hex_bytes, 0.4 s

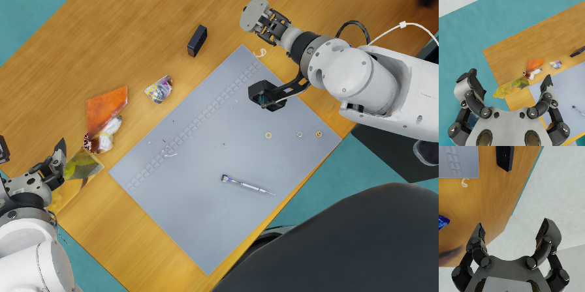R 82 858 356, -50 61 61, -68 -72 16, 112. L -320 816 114, -30 59 75, 93 2 36, 121. Camera 1044, 0 99 16, 100 0 0

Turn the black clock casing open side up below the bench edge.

94C885A0581F8F649D285800800800800800800000
